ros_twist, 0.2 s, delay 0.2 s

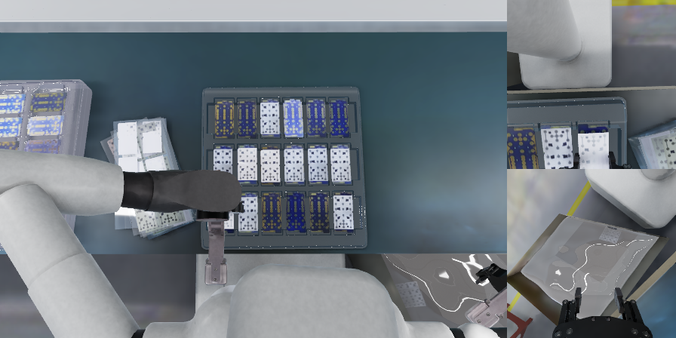R 61 -449 74, -24 4 -97, 79 59 -17, 49. L 238 123 32, 0 0 -100, 0 100 0, 43. Camera 131 55 1137, 18 0 -98, 0 -100 0

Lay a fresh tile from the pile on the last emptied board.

right_twist: {linear: {x: -0.003, y: 0.000, z: 0.000}, angular: {x: 0.00, y: 0.00, z: 0.00}}
right_gripper: {position: 0.047}
left_twist: {linear: {x: -0.004, y: -0.001, z: -0.004}, angular: {x: 0.00, y: 0.00, z: 0.00}}
left_gripper: {position: 0.036}
